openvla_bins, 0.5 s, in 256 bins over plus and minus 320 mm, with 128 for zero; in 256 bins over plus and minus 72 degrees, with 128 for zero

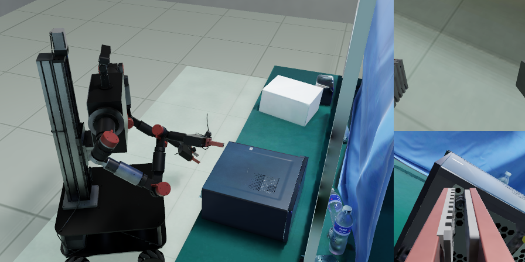R 110 64 2010, 93 17 -34, -35 3 -94, 6. L 3 184 2913, 72 53 45, 11 55 -83, 70. Base. Camera 1342, 0 -83 -56

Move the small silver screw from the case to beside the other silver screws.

123 114 111 152 131 120 6 128 128 128 128 128 128 255 128 128 128
